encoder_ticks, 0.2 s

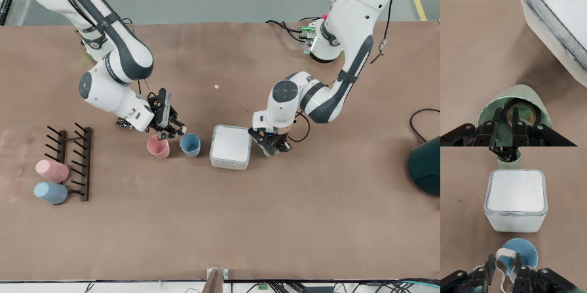R joints 5 14 28 -124 48 149 -93, 489 -124 191, 1 57 -82, 100 -5 -3, 26. L joints -18 25 -15 -119 25 145 -2, 518 235 82, 10 10 -99, -75 -65 -14, 14. Camera 873 34 1054, -35 -1 -94, 0 100 -2
2105,2203,2370,632,2592,3741,991,26,1849,2330,1875,694,2336,3692,2031,14

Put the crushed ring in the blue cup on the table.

2092,2256,2389,679,2643,3746,916,0,1849,2326,1874,691,2336,3692,2031,0
